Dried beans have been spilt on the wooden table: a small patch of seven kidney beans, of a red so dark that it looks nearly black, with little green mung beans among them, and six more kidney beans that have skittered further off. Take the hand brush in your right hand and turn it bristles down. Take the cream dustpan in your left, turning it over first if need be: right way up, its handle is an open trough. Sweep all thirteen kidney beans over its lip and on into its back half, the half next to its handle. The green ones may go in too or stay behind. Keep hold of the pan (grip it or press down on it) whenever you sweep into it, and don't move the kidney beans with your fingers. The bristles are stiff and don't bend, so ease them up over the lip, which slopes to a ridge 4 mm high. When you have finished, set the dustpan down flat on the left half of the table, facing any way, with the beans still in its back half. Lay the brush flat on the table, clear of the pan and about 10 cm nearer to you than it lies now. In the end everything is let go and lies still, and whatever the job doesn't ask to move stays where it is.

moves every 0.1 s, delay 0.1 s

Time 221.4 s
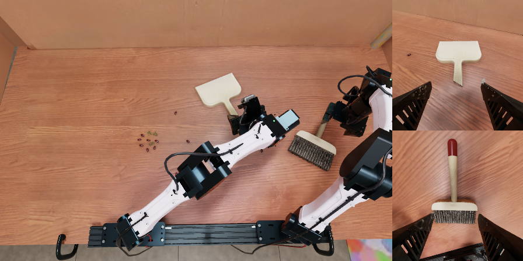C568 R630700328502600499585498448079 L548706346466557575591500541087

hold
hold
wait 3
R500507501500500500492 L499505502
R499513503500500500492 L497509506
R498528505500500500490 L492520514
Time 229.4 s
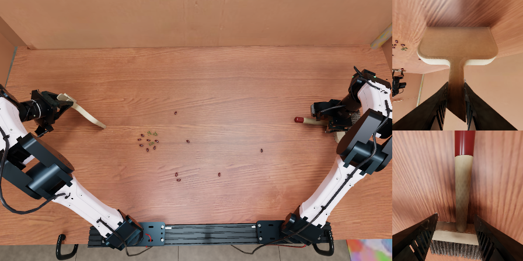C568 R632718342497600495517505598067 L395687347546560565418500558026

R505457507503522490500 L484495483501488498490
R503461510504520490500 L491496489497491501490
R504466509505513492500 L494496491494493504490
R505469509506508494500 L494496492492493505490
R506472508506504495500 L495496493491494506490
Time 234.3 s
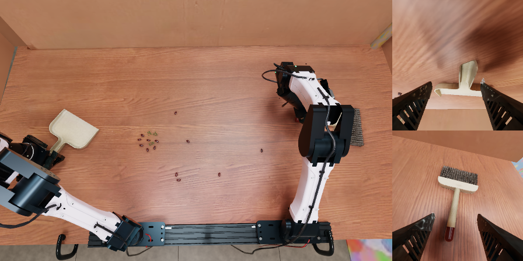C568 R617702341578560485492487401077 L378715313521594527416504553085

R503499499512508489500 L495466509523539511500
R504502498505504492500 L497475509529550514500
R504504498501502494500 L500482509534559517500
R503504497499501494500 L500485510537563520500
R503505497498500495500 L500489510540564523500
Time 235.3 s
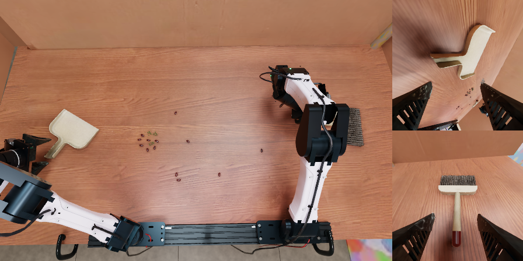C568 R617702341583554486484498401077 L381707310540577551536436568085

L496492510551554536500
L494491511552551538500
L493490510553548541500
L492490509554545543500
L492489509551539541500
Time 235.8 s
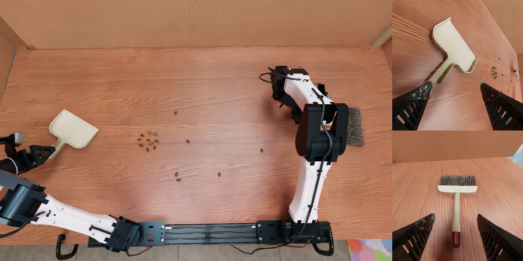C568 R617702341583553486484498401077 L381707308547563562584446492085

L492489509548534539500
L492490510539525531500
L492490509532518524500
L493491509523510515500
L494493509516505509500
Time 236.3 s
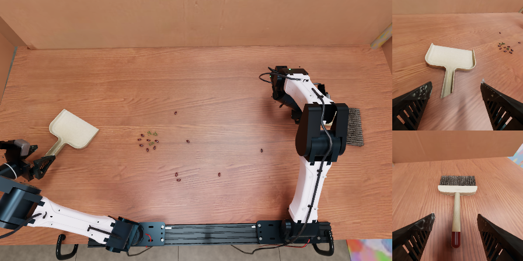C568 R617702341583553486484498401077 L380707307549554569586486450085

L494494508511502504500
L495495508509500501500
L495495508508499500500
L496495507507498499500
L496496506506498498500
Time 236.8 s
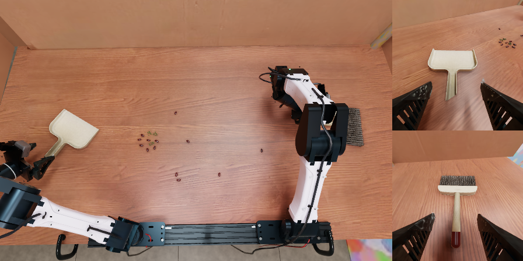C568 R617702341583553486484498401077 L379707308549552570584495446085

L496496504505499499500
L498498503503499499500
hold
hold
hold
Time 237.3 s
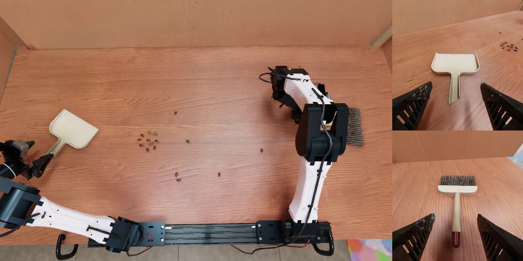C568 R617702341583553486484498401077 L378706309548547574585497447085

hold
hold
R503507499 L500507501
R506514499 L501514503
R513527498499501501500 L502529507
R520538497 L506543510498499497500
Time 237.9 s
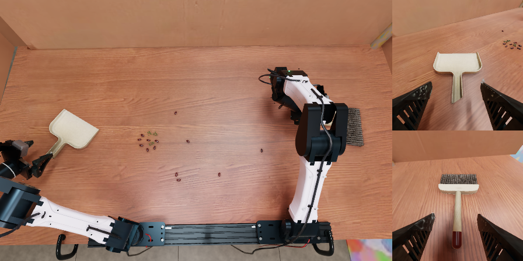C568 R618705341583554487485500401077 L376707310546548575585501447085

R522541494497502500500 L511547510497499494500
R518538492495501500500 L516543511497499492500
R511526495496500500500 L515529509497500493500
R507515497 L513519506498500494500
R505506498499500500491 L510511504498500496483
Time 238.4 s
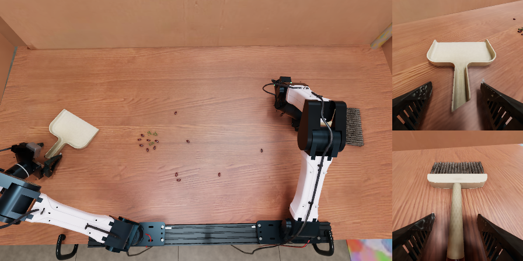C568 R624721340583554485483499401077 L377722313545549575586500448085

R504503499499500500491 L509508503499500496483
R503502497499500500495 L510507502499500496491
R503502497 L510507502499501496500
R503502497 L510506502498501496500
R502502497 L510506502499501496500
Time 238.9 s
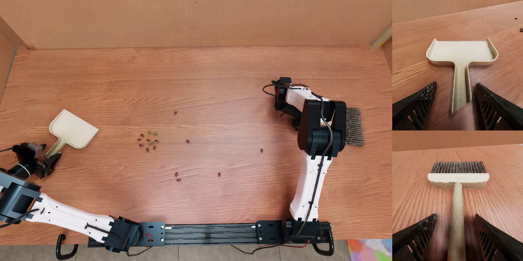C568 R625721340583553486484499401069 L377723313545548575586500449069

R502502497499501501481 L509505502499501497482
R502502497499501501481 L506504501499500498482
R501502498499501501491 L503503500499500499491
R499502499 L501502499
R499502500 L501502499
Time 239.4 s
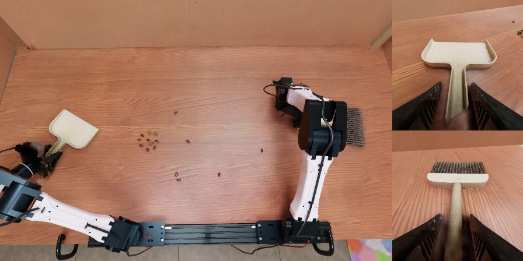C568 R625721340584553485483499401051 L379724314546547575586497449051

R499502500 L501502499
R499502500500500501460 L501502499498501500460
R499502500500500501460 L501502499498501500460
R499502500500500501471 L500503499498501501472
R499502500500500501480 L500502499499500501475
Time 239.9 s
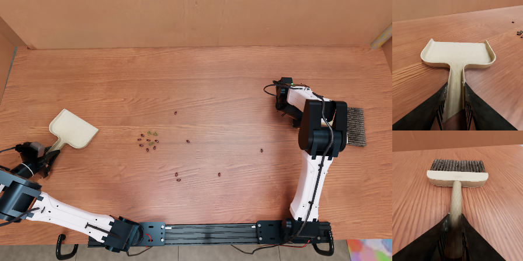C568 R626721340583553485483499401020 L379723314547547575586497449026

R499502500500500501480 L500503499499500501475
R499502500500500501480 L500502498499500501475
R499502500 L500502498
R499502500 L500502498
R499502500 L500502498
L500502498
L501502498
L501502498
L501502498
L501502498
L501502498
L501502498
L501502498
L501502498
L501502498
L501502498
L501502498
R499496500 L501499499
R499490500 L501497500500500500490
R498477501 L501497500
R496463502501499501490 L500497501
R485446513506498506490 L500497500
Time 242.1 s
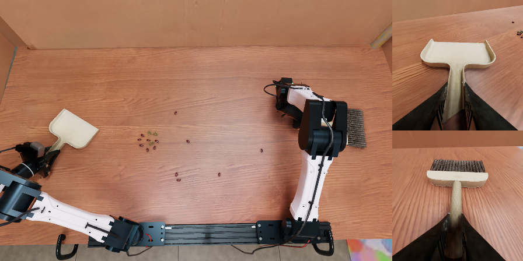C568 R625720338582554483483494402020 L379723314547547575586497449026

R474428523511497509490 L500497500
R457413537517496515490 L500497501
R444403547522495516490 L500497501
R434403548525495519490 L500497500
R430408542526495521490 L500497500
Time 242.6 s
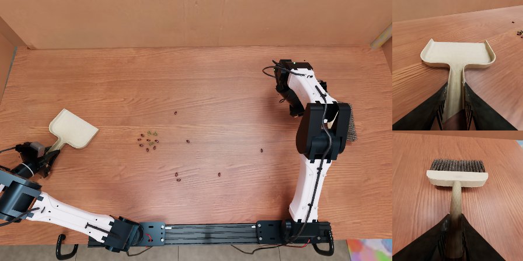C568 R608701346565575486488491401020 L379723314547547575586497449026

R427415532525496523490 L499498501
R425420523525495525490 L499498501
R422428512524494527490 L499498500
R419435500521493529490 L499498500
R415434492519492530490 L499498500
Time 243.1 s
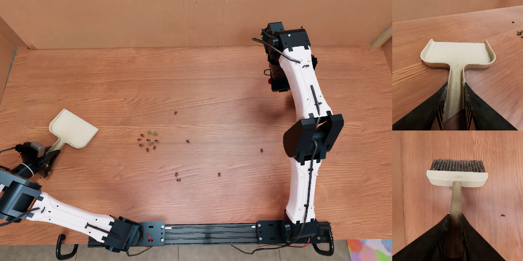C568 R577683355532594507496509400020 L379723314547547575586497449026

R412426489521491532490 L499498500
R410428484519490533490 L499498500
R410433480515488534490 L499498501
R411444472508487534490 L499498501
R412453464502487533490 L499498500
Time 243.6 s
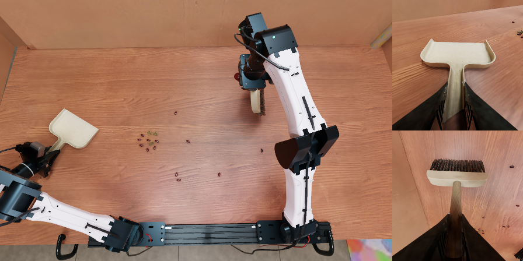C568 R540671350488598517506518402020 L379723314547547575586497449026

R414462454495487531490 L499498500
R417467446489486529490 L499498500
R420475446486486527490 L499498500
R422483451485486526490 L499498500
R425491461487487525490 L499498500
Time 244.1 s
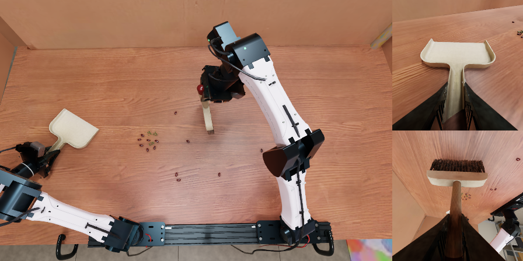C568 R507668333453588493522504403020 L379723314547547575586497449026

R427495470489488524490
R435496472489488522490
R441498472489489519490
R448496475491490518490
R453491476493491517490
